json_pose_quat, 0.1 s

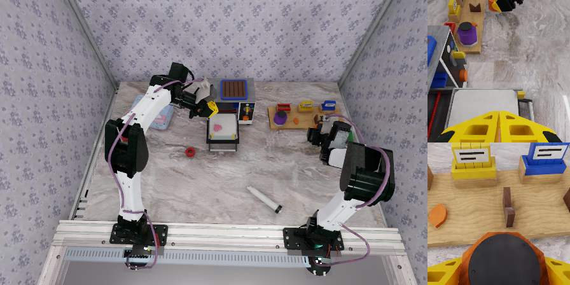R 420 -393 63, 85 -8 -52, -8 -100 2, 52. L 404 43 208, 0 -86 -51, -100 -1 2, 0. Camera -167 13 906, 53 4 -85, 3 -100 -2
{"right": {"position": [0.420, -0.393, 0.063], "rotation": [0.028, 0.870, -0.030, 0.491], "gripper": 0.052}, "left": {"position": [0.404, 0.043, 0.208], "rotation": [0.353, 0.620, -0.609, 0.346], "gripper": 0.000}}

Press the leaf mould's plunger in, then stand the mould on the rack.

{"right": {"position": [0.428, -0.356, 0.093], "rotation": [-0.010, 0.863, 0.055, 0.503], "gripper": 0.040}, "left": {"position": [0.404, 0.042, 0.214], "rotation": [0.350, 0.614, -0.613, 0.354]}}
